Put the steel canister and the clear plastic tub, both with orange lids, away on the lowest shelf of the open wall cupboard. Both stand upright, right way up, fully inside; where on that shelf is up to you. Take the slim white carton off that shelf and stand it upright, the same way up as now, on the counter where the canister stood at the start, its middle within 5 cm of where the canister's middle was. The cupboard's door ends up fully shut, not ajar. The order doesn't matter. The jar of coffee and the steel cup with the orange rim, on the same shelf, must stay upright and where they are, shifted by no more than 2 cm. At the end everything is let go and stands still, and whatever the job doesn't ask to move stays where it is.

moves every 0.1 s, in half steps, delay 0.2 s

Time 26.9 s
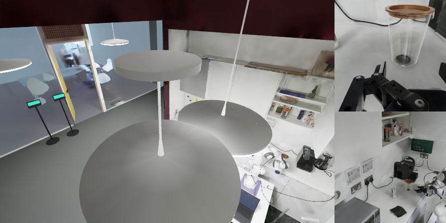C532 R945998669568525569571501429088e827891626

R573506564
R572502562
R569498557
R565496554
R561494550
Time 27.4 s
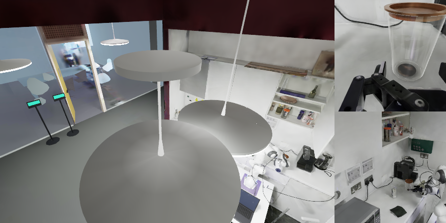C532 R954999679568525569571501430088e838892632

R557494547
R549492540
R542492535
R532492524
R525490519
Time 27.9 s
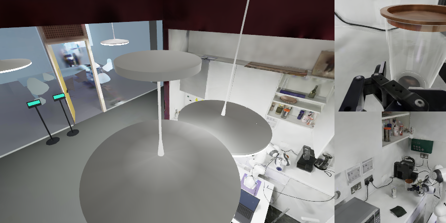C532 R961999685567524570572501431088e844894635

R520490512
R517488512
R517488512
R517488512
R517488512
R517488512
R516488510499500498460
R513490509499500498460
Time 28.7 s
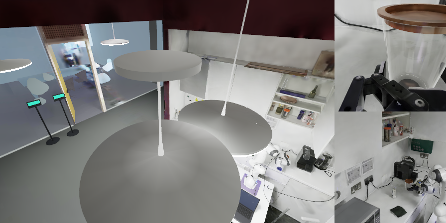C532 R963999686567524570572501430088e846894636

R510494506500500500460
R507496505500500500460
R506494504502500499460
R504494504502500499460
R504474503
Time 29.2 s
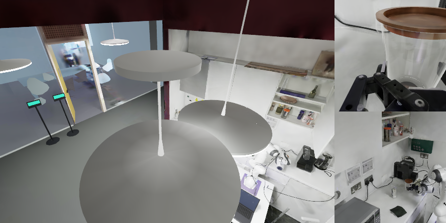C532 R964999687567524570572500431083e845894636

R504454503
R501414502
R494376501
R483334502
R473308500504496500490
R462294499506492499490
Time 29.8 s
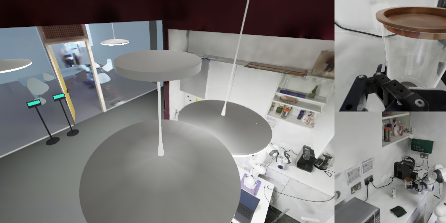C532 R966990687568525569571499430083e839893634

R453292499505492497490
R446298500505490497490
R443304502506490499490
R441310503506490499490
R444312504506490499490
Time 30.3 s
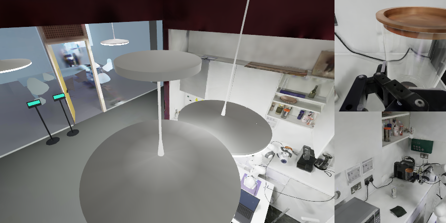C532 R961955688565522572574499433083e818891625

R445314505504492500490
R447316506504492500490
R452318506504494500490
R454320507505494502490
R460322505504496503490
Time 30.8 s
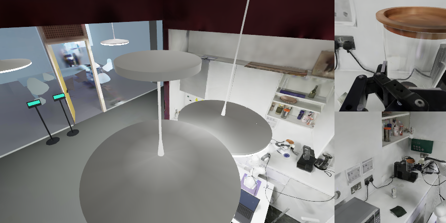C532 R953920689562519576578498437083e803894618

R464322505
R467324505502496504490
R470326506
R474328506
R479330506
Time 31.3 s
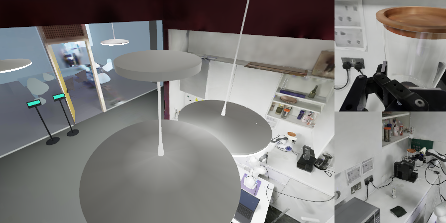C532 R946885691561516578579499439083e796896617

R484330508498500505490
R491332509496502506490
R497332513496502506490
R504332513496504509490
R516338523496504509490
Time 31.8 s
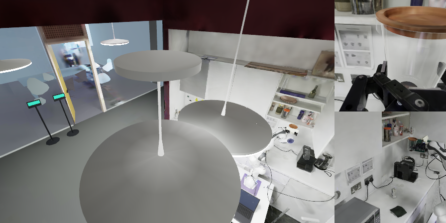C532 R939851693561514578579498439083e798895621

R530344534496504509490
R554376554496504509490
R573402571496504509490
R593442583495504507490
R603470589496504506490
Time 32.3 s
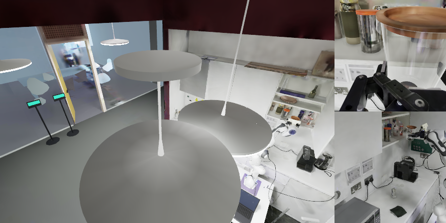C532 R940824701561514578579499438083e812892629

R606494590496504506490
R607502587498506505490
R604506587500506504490
R600506588
R595506587
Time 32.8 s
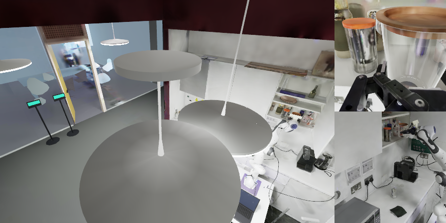C532 R956823719561518577578499438083e834892638

R591506587
R579506572
R570508559
R551512535
R534514519
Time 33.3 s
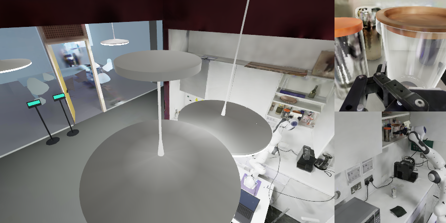C532 R970827736561518577578499438083e852898646

R520514504
R507514496
R502512495
R502514495
R498514492
